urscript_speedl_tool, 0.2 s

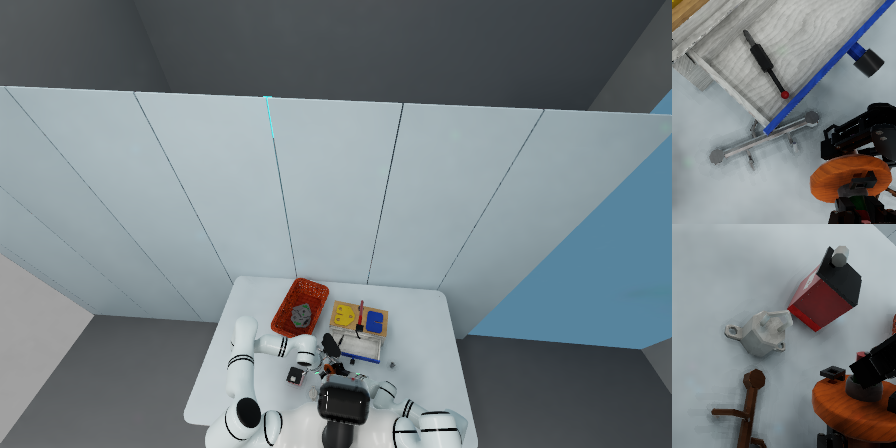R 10 1284 316, -55 74 39, -10 -52 85, 30. L -31 1245 295, 15 99 3, 55 -6 -84, 16. Camera 1340, 1 73 68, 100 -2 0

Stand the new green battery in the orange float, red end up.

speedl(in_tool([0.000, 0.000, 0.000, 0.00, 0.00, 0.00]), a=5) # right
rq_move(253) # right
speedl(in_tool([-0.003, -0.003, 0.000, 0.00, 0.00, -0.01]), a=5) # left
rq_move(136) # left
